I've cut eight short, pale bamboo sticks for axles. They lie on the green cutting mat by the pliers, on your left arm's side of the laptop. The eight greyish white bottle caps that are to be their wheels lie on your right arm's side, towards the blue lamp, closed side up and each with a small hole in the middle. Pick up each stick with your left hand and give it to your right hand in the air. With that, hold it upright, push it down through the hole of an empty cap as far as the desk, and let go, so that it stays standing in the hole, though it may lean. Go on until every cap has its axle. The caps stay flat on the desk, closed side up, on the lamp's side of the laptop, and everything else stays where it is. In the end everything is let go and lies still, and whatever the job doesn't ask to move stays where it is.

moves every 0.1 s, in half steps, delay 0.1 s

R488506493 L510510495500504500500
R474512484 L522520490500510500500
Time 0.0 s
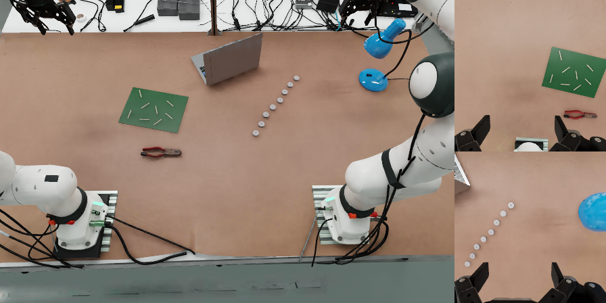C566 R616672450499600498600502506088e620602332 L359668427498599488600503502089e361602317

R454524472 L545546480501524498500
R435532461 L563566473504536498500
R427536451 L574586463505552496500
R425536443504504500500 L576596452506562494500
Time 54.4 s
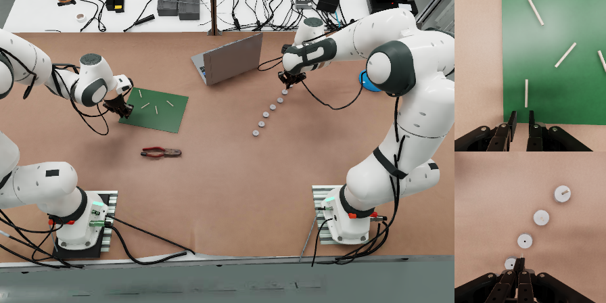C566 R575755446498600499600502499003e609617358 L384766409499600499598501482021e361610340

R504528524502494497497 L514516516
R504528524502494497497 L514516516
R504528524502494497497 L514516516
R504528524502494497497 L515516514
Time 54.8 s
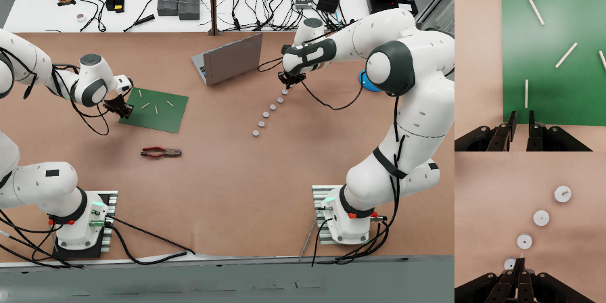C566 R576756446498600499600502500003e609617359 L384766409500600499598500482021e360610340

R504528524502494497497 L515516514
R504526524502494497497 L515516514
R504526524502494497497 L514516516
R504526524502494497497 L513514513
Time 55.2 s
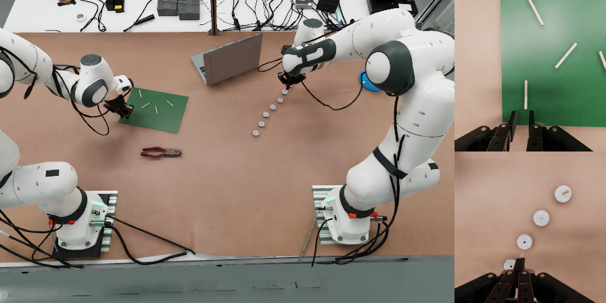C566 R576756446498600499600502500003e609617359 L384767410500600499598500481021e360611341

R504526524502494497497 L510512511
R503526523 L508510510
R501520517 L508510510
R501512510 L508508507
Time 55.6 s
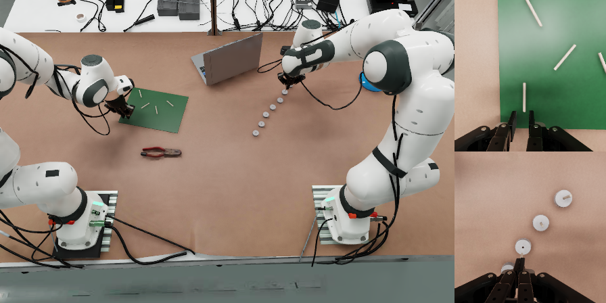C566 R576759448500600499600500502003e609619361 L385768410500600500598499481021e360611342

R500502504 L506508506
R501496503 L503504502
R500494500
R501496498
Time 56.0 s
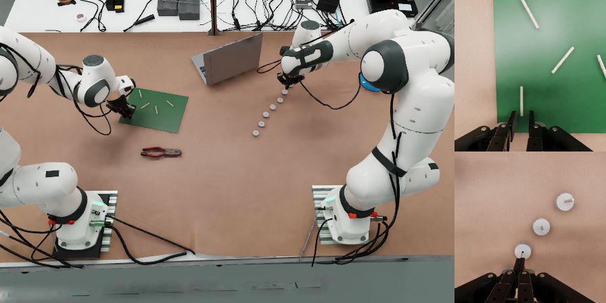C566 R576760449500600500600500502003e609620362 L386769411501600499598499481021e360612343

R500498496
R500498496
R500498496
R500498496
R500498496
R500498496
R500498496
R500498496
R500498496
R500498496
R500498496
R500498496
R500498496
R502498497
R502498497
R502498497
R500498496
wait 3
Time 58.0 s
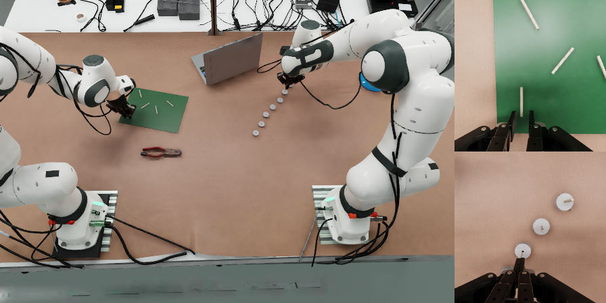C566 R576759449500600499600500502003e609620362 L386769411501600500598499481021e360612343

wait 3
R501502503 L499502497
R501504503 L498504499
R500504504 L497504501
R499506506 L496506502500498500500
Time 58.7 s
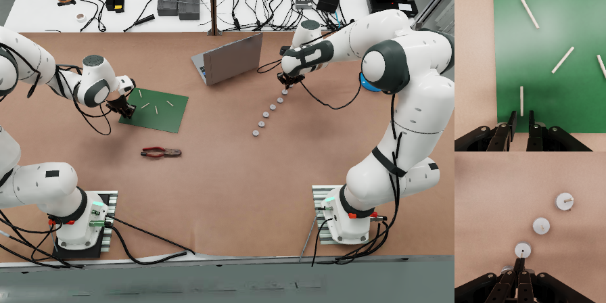C566 R576759449500600499600500502003e609620362 L385769411501600500598499481021e360612343

R499506506 L496506502
R499508506 L498508503
R499508506 L501508503
R499510506 L502508501
R499510506 L503510502
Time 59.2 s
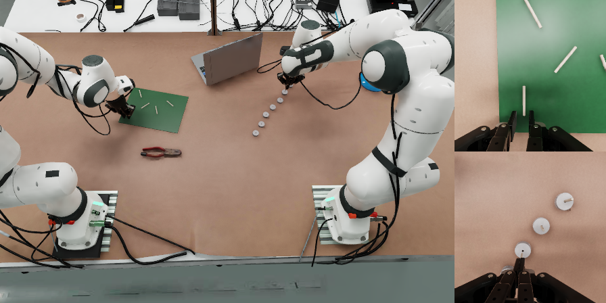C566 R576759449500600499600500502003e609620362 L385769411500600499598499481021e360612343

R499510506 L503510502
R499512506 L503510502
R499512506 L505512503
R499514506 L505512503
R499514506 L506512501
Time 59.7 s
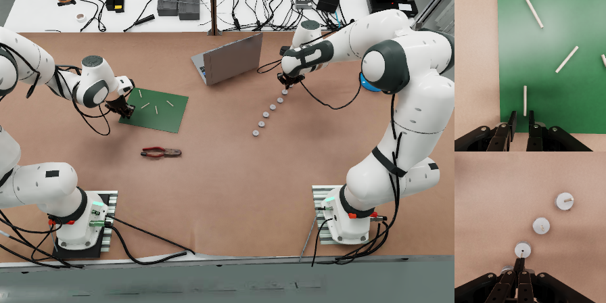C566 R576760448500600499600500502003e609620362 L384769411500600500598500481021e360612344

R499512509 L505512503
R498508511 L505510503
R498506511 L501506505
R497506512 L500502507
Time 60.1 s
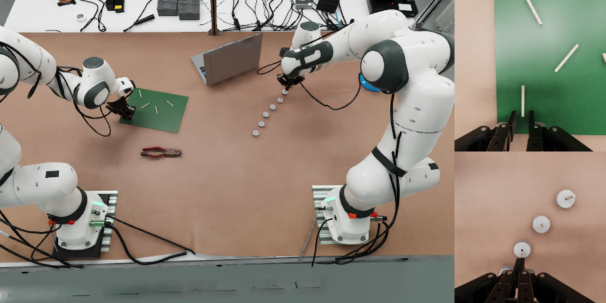C566 R576761448500600498600500502003e609620363 L385771410501600500598499481021e360613345

R497506512 L500500507
R497508512 L501498505
R498508511
R499506509
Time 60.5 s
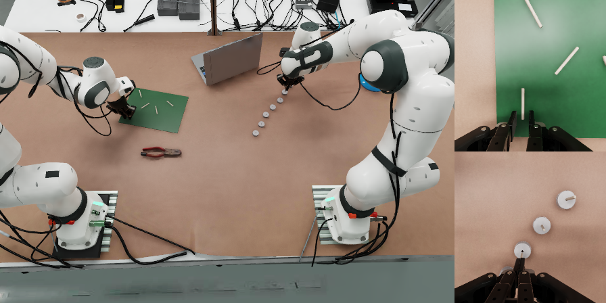C566 R576762448500600499600500503003e609621363 L385771411501600500598499481021e360613345

R499504509
R499502509
R499504509
R500508507
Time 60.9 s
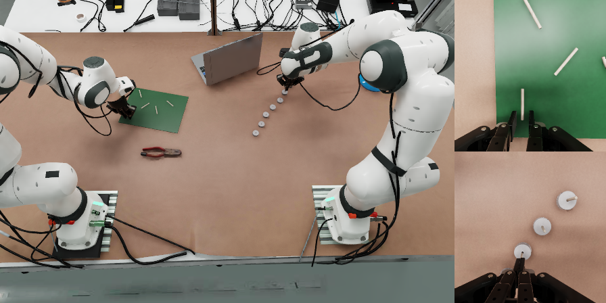C566 R576762449500600499600500502003e609621363 L385771411501600500598499481021e360613345

R500512504
R501512503
R499512502
R499510502
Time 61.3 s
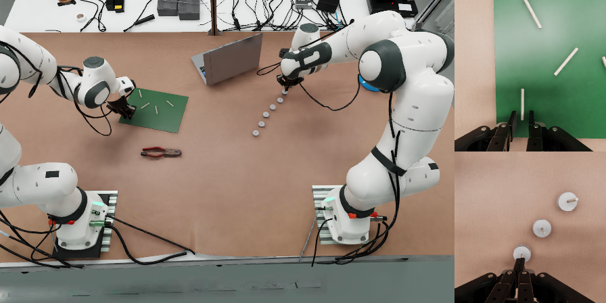C566 R576764449500600499600500502003e609622364 L385771411501600500598499481021e360613345

R498506503
R498506503
R499504502
R499504502
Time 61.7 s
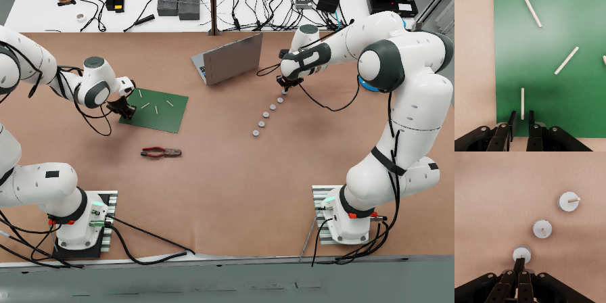C566 R576765449500600499600500502003e608623365 L385771411501600500598499481021e360613345

R499504502
R499504502
R499504502
hold
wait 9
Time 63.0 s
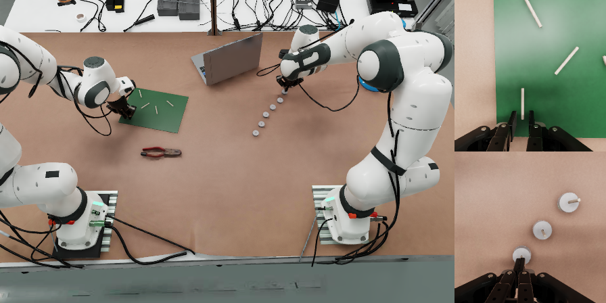C566 R576765449500600500600500502003e608623365 L385771411501600500598499481021e360613345

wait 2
R498500499
R498498499
R498498499500500500529 L500500500500500500480
R498498499500500500529 L500500500500500500480
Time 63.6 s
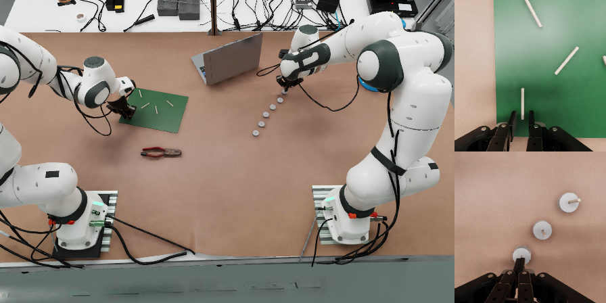C566 R576765449500600500600500502003e608623365 L385771411501600500598499481020e360613345

R498498499500500500528 L500500500500500500481
R500494500500500500515
R499490502
R501486503
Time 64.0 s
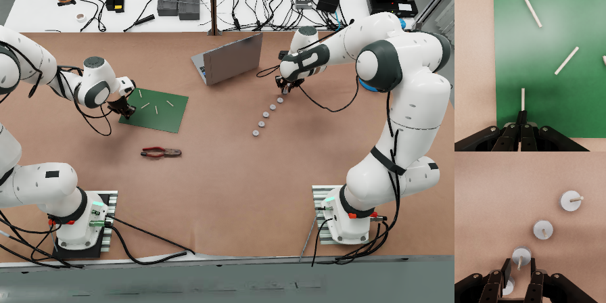C566 R576766449500600499600500502032e608623366 L385771411501600500598499481002e360613345

R500488500
R502490497
R501492494
R502492492
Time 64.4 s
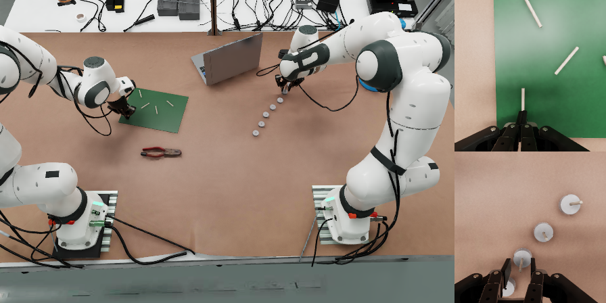C566 R576765450500600500600500502032e608623365 L385771411501600500598499481002e360613345

R502492492
R502494492
R502480492 L500484500
R502466492 L500468500
R498434492 L519440500
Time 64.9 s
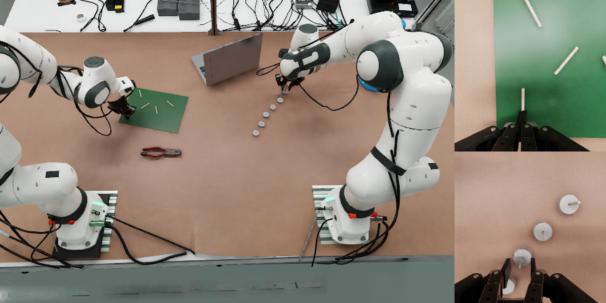C566 R576763450500600500600500502032e608622364 L385770411501600499598499481002e361613344

R495406490 L536414498
R472392476500500507500 L566404496506510494498
R452388464501502514500 L587404495511520490498
R428402445500502528500 L601418491515536483498
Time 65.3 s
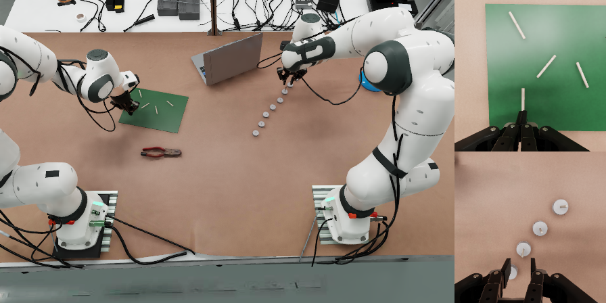C566 R572747449498600501600502502032e609615356 L398758413503600502597497477002e364609337

R418418431499500537500 L604432486518544478498
R414434426496498545500 L605446484523554474498
R415442428499498548500 L603454488527558472498
R415448432501498552500 L601458491530562469498
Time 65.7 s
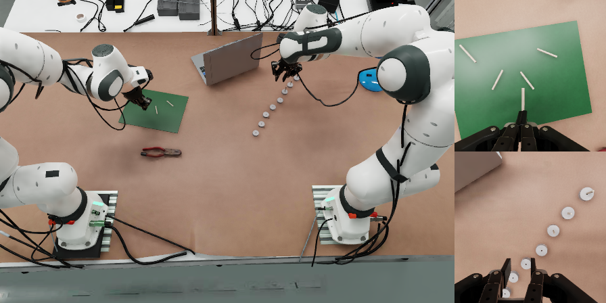C566 R559736440480598498598520501032e610610348 L416751412517598507588488455002e367607332

R414452438502498555500 L599460495533564469498
R411458439505500554500 L598462501536566468498
R411460442506500553500 L597466503538568469498
R410466443505502550500 L599470506538566469498
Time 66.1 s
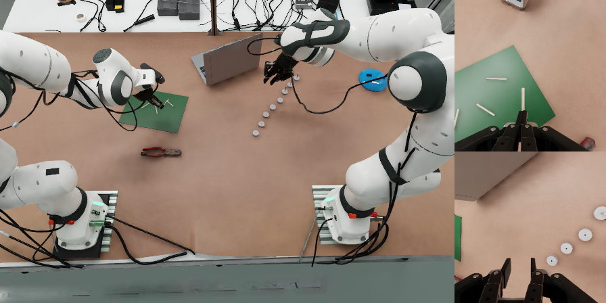C566 R540728429450587496587550501032e611606341 L437743409539591512561484422002e368606331

R410468443504502547500 L608474512535566465498
R409472445506502541500 L618478518532562463498
R408476447506502536500 L624480524530560462498
R407480448505504526500 L627480526526554462498
